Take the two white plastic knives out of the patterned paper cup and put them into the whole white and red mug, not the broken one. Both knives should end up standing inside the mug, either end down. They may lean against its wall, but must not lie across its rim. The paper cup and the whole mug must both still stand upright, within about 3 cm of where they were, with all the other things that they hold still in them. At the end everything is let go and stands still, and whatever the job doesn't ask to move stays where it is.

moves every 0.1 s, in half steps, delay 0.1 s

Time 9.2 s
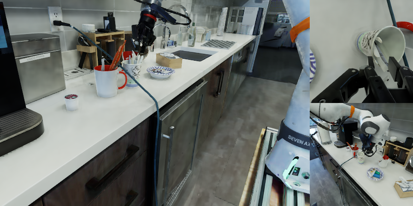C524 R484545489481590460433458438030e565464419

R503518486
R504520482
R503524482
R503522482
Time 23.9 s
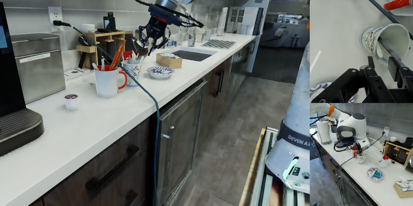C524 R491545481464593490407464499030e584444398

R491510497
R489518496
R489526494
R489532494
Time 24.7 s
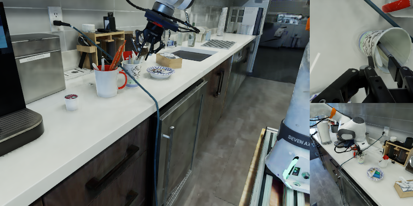C524 R488551479463592490407463501030e581445399

R500504500499496502470
R500500500499496502470
R500500500499496502474
R502500501502496501484
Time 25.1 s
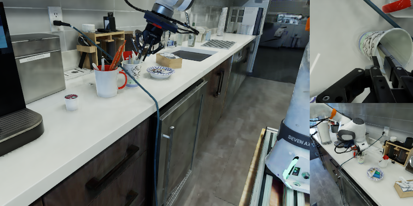C524 R487551479463592490407463501013e581445399

R502500501502496501489
R502500501500496500489
R502500501500498500489
hold
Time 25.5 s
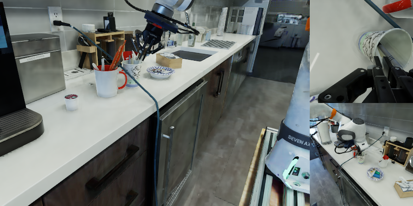C524 R487551479463592490407462500011e581445399

hold
hold
hold
R506484502
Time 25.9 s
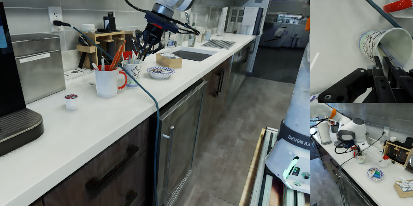C524 R487551479463592490407462499011e581445399

R511470506
R522436515
R531404520
R542378524
R550366527
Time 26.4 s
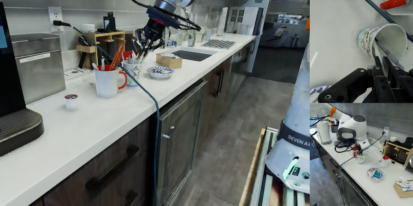C524 R489545482461592490408461499011e583444399

R550358525503498493490
R549354524505496491490
R509386505509490486490
R473418488515486482490
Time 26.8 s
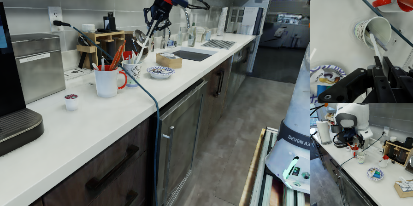C524 R494525486460591490409460495011e589442396

R448450474518486481490
R427476466518484479490
R419488466518486479490
R417494471521486478490
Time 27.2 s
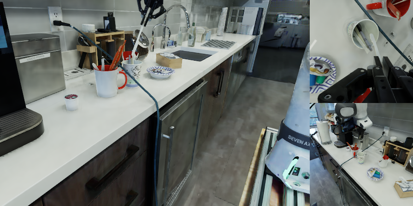C524 R486516481465594494408465483011e589442395

R442498489517492483490
R441498491517492483490
R437494491519490484490
R425492485523488483490
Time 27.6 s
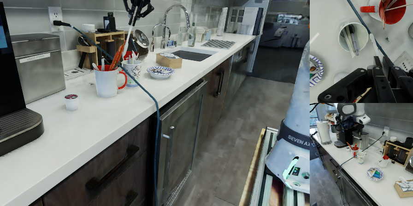C524 R476516475471596498408472472011e583443395

R440492488518492485490
R440494478520492486490
R442494472523488485490
R440494467525486484490
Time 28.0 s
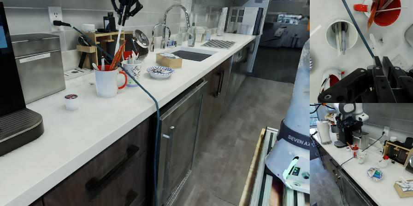C524 R466516470476597504410479462011e578445395

R445494454525486484490
R455496454525488484490
R469498458523490485490
R478496468521492489490
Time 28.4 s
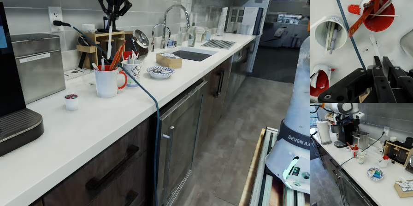C524 R458517461481598511413489452011e575446393

R485494482516496491490
R492494488515498493490
R495496492514500492490
R495496492514500492490
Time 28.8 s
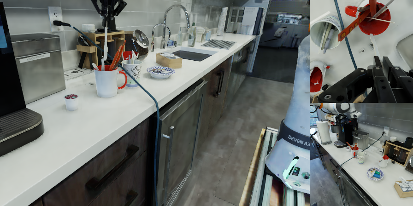C524 R455517456483597515416494446011e574446391

R495496490513500494490
R495496490513500494490
R497496490513500494490
R499498491513502494490
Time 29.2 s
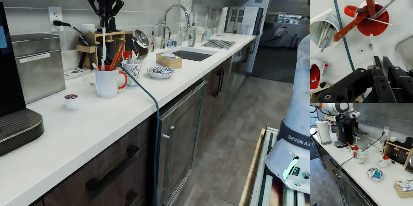C524 R454517454485597518418497443011e574446390

R501498496510504495490
R504498500508504496490
R507498505508506496490
R508496507508506496490
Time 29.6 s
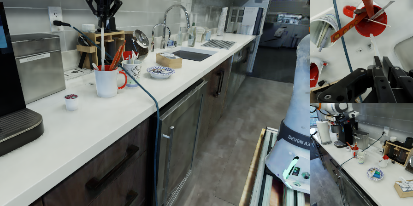C524 R453517452485597519418499442011e573446390

R508496507508506496490
R506496507508506496490
R505498504505504498490
R504498501
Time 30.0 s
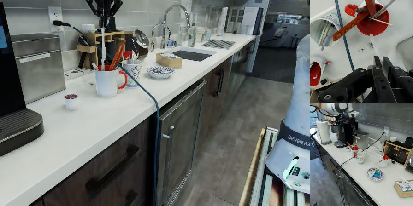C524 R453517453486597522418501443011e573446390

R506498500
R506498502
R506498502
R504498500
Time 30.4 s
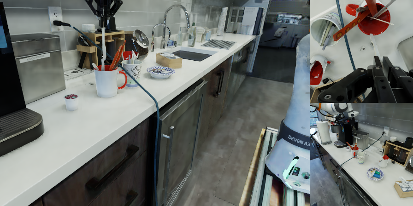C524 R454517453487596523417502444011e573446390

hold
hold
hold
hold
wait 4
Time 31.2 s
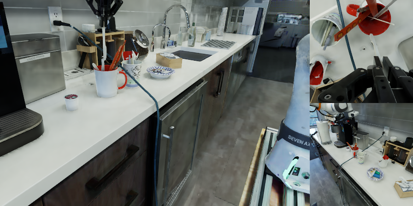C524 R454516453487596523417502444011e573446390

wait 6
R495522502497500497490
R490546503496500494490
R486574508493500489490
R481594512490500486490
R480582514490500488490
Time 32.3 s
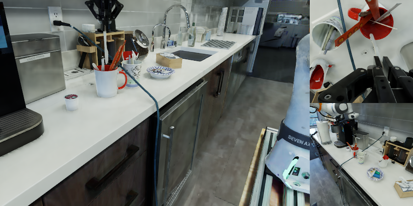C524 R455522453490597522417504444011e572447390

R475584516489500489490
R473582520488500491490
R474578518489500494490
R477576515493500497490
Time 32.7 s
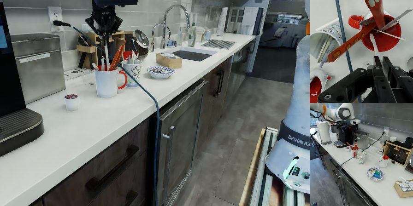C524 R455534453497598518417508445011e566450392

R478566513
R476558512
R475540510496498505490
R478526509498500506490
